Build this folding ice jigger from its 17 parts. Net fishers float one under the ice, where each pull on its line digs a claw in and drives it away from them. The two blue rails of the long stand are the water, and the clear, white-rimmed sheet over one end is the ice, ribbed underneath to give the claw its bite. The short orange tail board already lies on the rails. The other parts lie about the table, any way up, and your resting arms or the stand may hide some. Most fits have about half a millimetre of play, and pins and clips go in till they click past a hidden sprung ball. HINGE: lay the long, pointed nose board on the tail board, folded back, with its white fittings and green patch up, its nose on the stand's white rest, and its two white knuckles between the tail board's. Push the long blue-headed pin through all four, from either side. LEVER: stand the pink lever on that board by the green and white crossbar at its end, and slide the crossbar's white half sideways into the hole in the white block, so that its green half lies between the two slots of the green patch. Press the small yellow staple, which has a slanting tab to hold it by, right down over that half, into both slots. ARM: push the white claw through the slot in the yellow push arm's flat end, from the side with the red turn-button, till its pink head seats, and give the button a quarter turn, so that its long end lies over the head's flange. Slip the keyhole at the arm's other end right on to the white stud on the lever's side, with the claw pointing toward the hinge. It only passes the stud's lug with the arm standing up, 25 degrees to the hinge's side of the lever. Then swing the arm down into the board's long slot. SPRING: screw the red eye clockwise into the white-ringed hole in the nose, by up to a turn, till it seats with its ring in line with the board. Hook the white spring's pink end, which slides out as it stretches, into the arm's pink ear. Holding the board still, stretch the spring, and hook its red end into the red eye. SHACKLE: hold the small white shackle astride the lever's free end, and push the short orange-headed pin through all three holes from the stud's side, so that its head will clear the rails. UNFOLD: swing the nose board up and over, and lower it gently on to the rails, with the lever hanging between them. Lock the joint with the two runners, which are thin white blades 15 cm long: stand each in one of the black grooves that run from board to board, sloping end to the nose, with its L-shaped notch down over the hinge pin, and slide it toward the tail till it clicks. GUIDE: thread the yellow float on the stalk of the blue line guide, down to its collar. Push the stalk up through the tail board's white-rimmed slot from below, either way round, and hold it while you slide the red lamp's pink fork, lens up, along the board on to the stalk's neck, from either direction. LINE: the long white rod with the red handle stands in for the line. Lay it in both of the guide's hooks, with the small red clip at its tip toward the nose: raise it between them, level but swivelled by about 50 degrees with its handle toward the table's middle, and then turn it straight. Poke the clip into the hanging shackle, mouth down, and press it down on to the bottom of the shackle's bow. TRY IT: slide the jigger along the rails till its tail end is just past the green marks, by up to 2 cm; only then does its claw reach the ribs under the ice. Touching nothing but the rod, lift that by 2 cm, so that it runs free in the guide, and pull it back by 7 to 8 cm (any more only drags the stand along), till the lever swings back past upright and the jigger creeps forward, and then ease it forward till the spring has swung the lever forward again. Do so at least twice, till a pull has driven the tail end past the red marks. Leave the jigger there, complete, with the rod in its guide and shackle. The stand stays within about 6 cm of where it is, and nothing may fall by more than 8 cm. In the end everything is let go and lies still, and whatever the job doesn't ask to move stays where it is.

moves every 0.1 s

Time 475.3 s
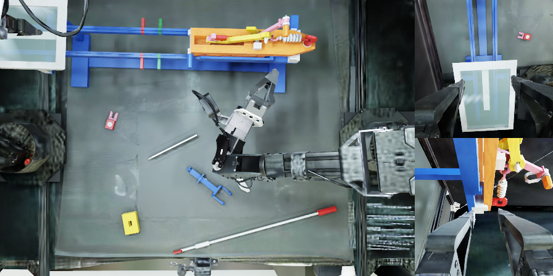C588 R537666291545501589499400502027 L430634308519598500497501400060

R501492502503500502500
R501492502503500502500
R502493502503500502500
R501495501
R501496501
